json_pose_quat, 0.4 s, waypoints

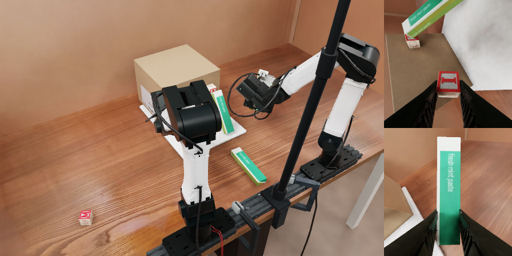R 329 -208 101, 70 -50 -52, -67 -72 -20, 33. L 372 90 109, 58 -62 -52, -30 43 -85, 31. Camera -428 527 844, 65 -39 -65, -52 -86 -1
{"right": {"position": [0.329, -0.208, 0.101], "rotation": [0.092, 0.792, -0.364, 0.482], "gripper": 0.033}, "left": {"position": [0.372, 0.090, 0.109], "rotation": [0.196, -0.288, 0.824, -0.447], "gripper": 0.031}}

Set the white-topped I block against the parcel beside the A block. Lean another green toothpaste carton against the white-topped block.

{"right": {"position": [0.290, -0.112, 0.126], "rotation": [0.047, 0.788, -0.156, 0.594], "gripper": 0.000}, "left": {"position": [0.383, 0.048, 0.122], "rotation": [0.157, -0.195, 0.750, -0.612], "gripper": 0.000}}
